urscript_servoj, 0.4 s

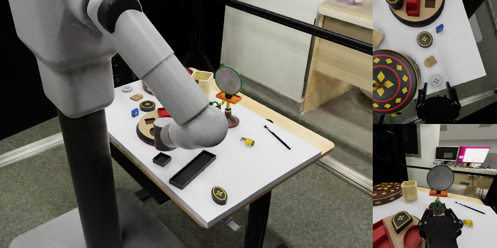R joints 22 41 -91 -89 29 -29 -56, 406 -98 108, 95 29 -12, 29 -95 5, 28. L joints -82 67 125 -82 -16 -15 -49, 330 354 59, -10 -32 -94, -96 29 1, 61. Camera -359 -932 783, 51 66 -55, 79 -61 0
servoj([0.3879, 0.7085, -1.5960, -1.5568, 0.5034, -0.5138, -0.9831]) # right
rq_move(153) # right
servoj([-1.4274, 1.1622, 2.1875, -1.4291, -0.2750, -0.2677, -0.8547]) # left
rq_move(32) # left

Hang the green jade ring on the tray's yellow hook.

servoj([0.3561, 0.6333, -1.5656, -1.4810, 0.4808, -0.5866, -1.0522]) # right
rq_move(255) # right
rq_move(30) # left
